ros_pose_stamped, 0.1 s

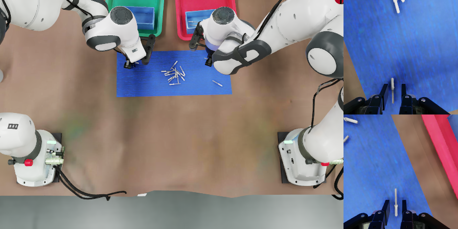R 376 -177 15, 0 0 -100, 94 -35 1, 24. L 363 154 20, -3 1 -100, -97 25 3, 25. Camera -158 -23 1257, 23 1 -97, 0 -100 -1
right_pose: {position: {x: 0.3756, y: -0.1768, z: 0.0151}, orientation: {x: 0.823, y: 0.568, z: 0.001, w: 0.003}}
right_gripper: {position: 0.0236}
left_pose: {position: {x: 0.3630, y: 0.1544, z: 0.0196}, orientation: {x: 0.613, y: -0.790, z: -0.014, w: 0.010}}
left_gripper: {position: 0.0245}

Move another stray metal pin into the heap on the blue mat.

right_pose: {position: {x: 0.3768, y: -0.1750, z: 0.0092}, orientation: {x: 0.823, y: 0.568, z: 0.001, w: 0.001}}
right_gripper: {position: 0.0244}
left_pose: {position: {x: 0.3670, y: 0.1531, z: 0.0168}, orientation: {x: 0.617, y: -0.787, z: 0.000, w: -0.001}}
left_gripper: {position: 0.0243}
